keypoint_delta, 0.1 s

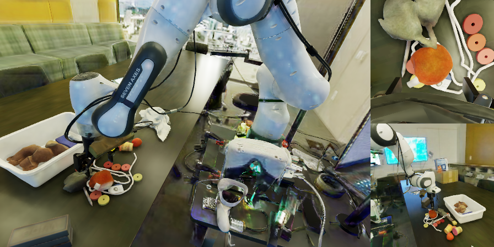R -242 521 472, 0 100 0, 56 0 83, 88. Camera 622, 7 52 85, 99 -14 0

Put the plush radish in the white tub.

R496527499497501497502501504
